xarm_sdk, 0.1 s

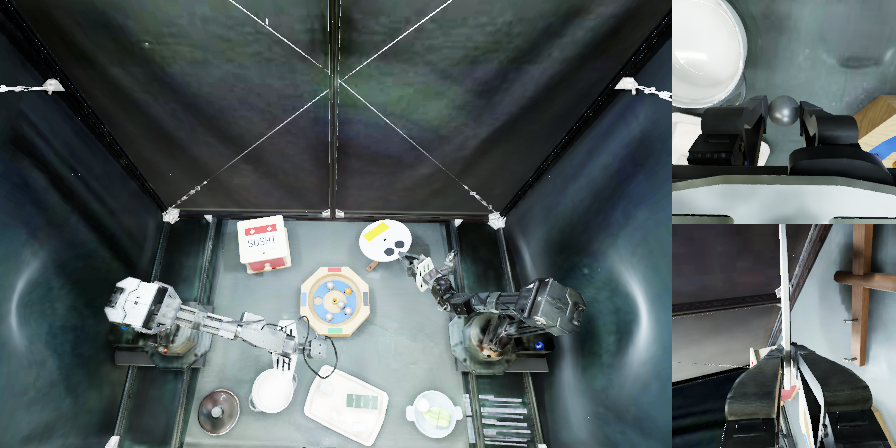R 239 -216 131, 78 54 -32, -24 -21 -95, 5. L -60 122 105, 0 -3 -100, 100 1 0, 24. Camera -206 -10 1247, 44 0 -90, 2 -100 1
right.set_servo_cartesian([239.2, -216.2, 130.6, -108.8, -2.1, -54.4])
right.set_gripper_position(65)
left.set_servo_cartesian([-60.1, 121.6, 105.2, 180.0, 1.6, 90.7])
left.set_gripper_position(321)

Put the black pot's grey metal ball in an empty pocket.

right.set_gripper_position(0)
left.set_servo_cartesian([-34.7, 107.5, 104.3, 180.0, 1.6, 92.6])
left.set_gripper_position(170)
